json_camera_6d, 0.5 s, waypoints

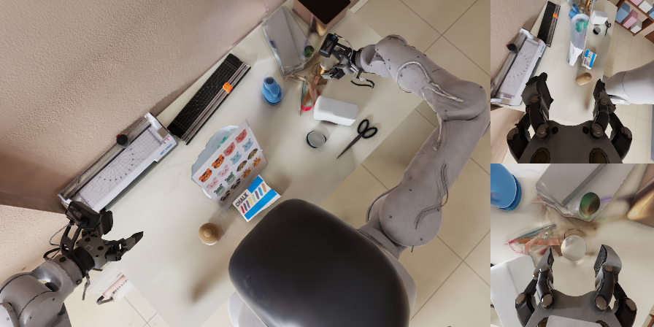R 284 -332 1279, -53 -10 84, 47 -87 18, 80. L -280 148 884, 52 -46 72, 85 37 -37, 79. Camera 1236, 0 -21 -98
{"right": {"position": [0.284, -0.332, 1.279], "rotation": [-0.712, -0.490, -0.503, 0.466, -0.865, 0.184], "gripper": 0.080}, "left": {"position": [-0.280, 0.148, 0.884], "rotation": [0.095, -0.804, -0.586, 0.850, 0.372, -0.373], "gripper": 0.079}}

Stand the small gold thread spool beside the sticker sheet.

{"right": {"position": [0.278, -0.333, 1.289], "rotation": [-0.712, -0.490, -0.502, 0.468, -0.865, 0.181], "gripper": 0.076}, "left": {"position": [-0.280, 0.148, 0.883], "rotation": [0.094, -0.805, -0.586, 0.851, 0.370, -0.373], "gripper": 0.080}}
